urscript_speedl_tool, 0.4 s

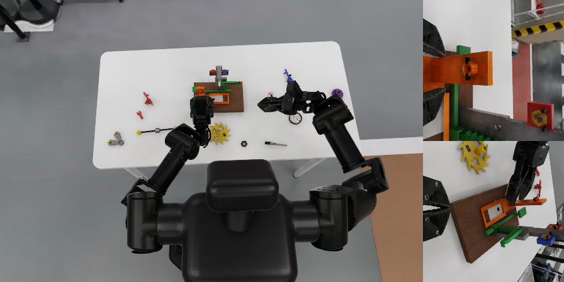R 202 1155 527, -78 58 22, 29 2 96, 0. L -53 1202 586, -2 51 86, 100 1 2, 43. Camera 1250, -1 95 30, 100 1 0

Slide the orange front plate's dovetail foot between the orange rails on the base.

speedl(in_tool([0.000, 0.000, 0.000, 0.00, 0.00, 0.00]), a=5) # right
rq_move(255) # right
speedl(in_tool([0.001, 0.068, 0.000, 0.00, 0.00, 0.00]), a=5) # left
rq_move(137) # left
